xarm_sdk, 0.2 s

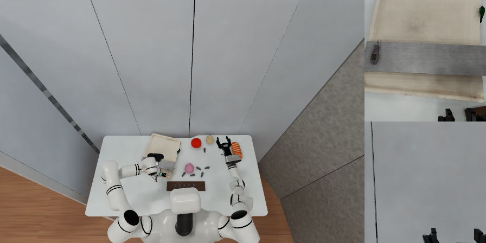R 575 -267 182, 98 20 3, 20 -98 -9, 62. L 339 161 93, 19 -4 -98, -11 -99 2, 28. Camera -83 1 1403, 55 1 -84, 0 -100 -1
right.set_servo_cartesian([574.9, -267.0, 182.0, -69.4, -84.7, -98.8])
right.set_gripper_position(850)
left.set_servo_cartesian([339.1, 161.0, 92.7, 178.8, -11.0, -6.1])
left.set_gripper_position(382)

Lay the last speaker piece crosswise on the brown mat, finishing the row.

left.set_servo_cartesian([355.2, 186.6, 99.8, 178.4, -11.1, -7.4])
left.set_gripper_position(384)
